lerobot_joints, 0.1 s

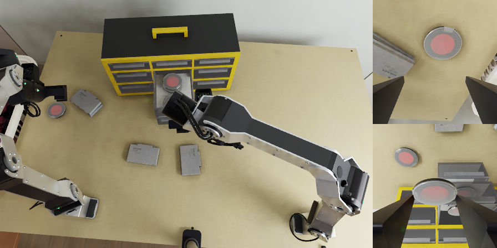R joints 67 108 103 -68 23 54, 238 4 170, 46 7 -88, -14 99 1, 60. L joints 30 93 62 -38 7 18, 329 494 75, 37 6 -93, -14 99 1, 84. Camera -45 22 794, 40 3 -92, 7 -100 0
{"right_j1.pos": 66.5, "right_j2.pos": 108.0, "right_j3.pos": 103.2, "right_j4.pos": -67.7, "right_j5.pos": 22.9, "right_j6.pos": 54.4, "right_grip.pos": 68, "left_j1.pos": 29.9, "left_j2.pos": 92.6, "left_j3.pos": 61.9, "left_j4.pos": -38.1, "left_j5.pos": 7.3, "left_j6.pos": 18.1, "left_grip.pos": 96}

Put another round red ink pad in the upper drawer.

{"right_j1.pos": 64.9, "right_j2.pos": 116.3, "right_j3.pos": 117.9, "right_j4.pos": -73.4, "right_j5.pos": 22.4, "right_j6.pos": 52.7, "right_grip.pos": 60, "left_j1.pos": 31.5, "left_j2.pos": 93.1, "left_j3.pos": 59.9, "left_j4.pos": -36.8, "left_j5.pos": 7.8, "left_j6.pos": 19.5, "left_grip.pos": 97}
